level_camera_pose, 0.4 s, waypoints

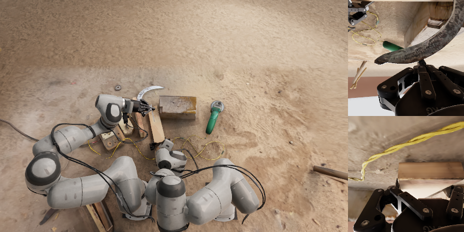R -127 1209 483, -18 68 71, -97 1 -25, 82. L -154 989 609, 79 58 20, -25 1 97, 0. Camera 1220, -2 87 49, 100 2 0
R468802371482568571403501475082 L462747402579558520475501597000

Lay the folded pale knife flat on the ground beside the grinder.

R468802371482568571403501475041 L464758390575558533460500592000
